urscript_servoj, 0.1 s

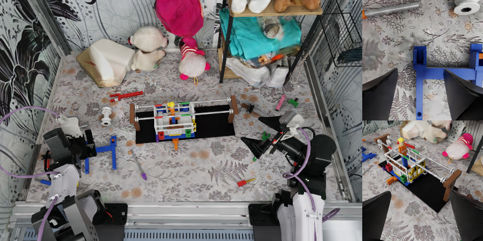R joints -15 26 18 8 -63 1, 218 -207 232, 67 74 0, 74 -67 0, 89. L joints 26 57 17 -4 15 12, 241 391 54, 75 11 -65, 15 -99 0, 69. Camera -157 -10 963, 49 3 -87, 1 -100 -3
servoj([-0.2648, 0.4566, 0.3149, 0.1453, -1.0951, 0.0101]) # right
rq_move(2) # right
servoj([0.4591, 0.9906, 0.2980, -0.0686, 0.2541, 0.2039]) # left
rq_move(60) # left

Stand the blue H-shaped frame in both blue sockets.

rq_move(0) # right
servoj([0.4552, 1.0085, 0.2923, -0.0118, 0.2575, 0.2054]) # left
rq_move(87) # left
